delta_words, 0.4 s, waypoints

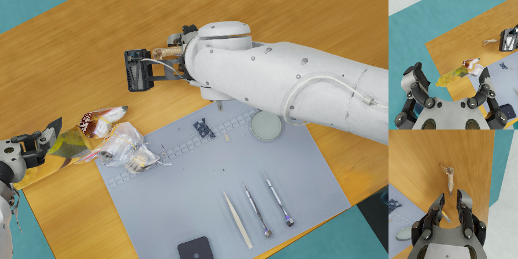R -22 843 353, -28 87 41, -10 -45 89, 28. L -268 701 184, -4 61 79, 100 3 2, 121. Camera 916, 0 97 24, 100 0 0

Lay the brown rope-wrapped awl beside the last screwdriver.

R left 17 down 53 away 23 tipaway 0 open 1
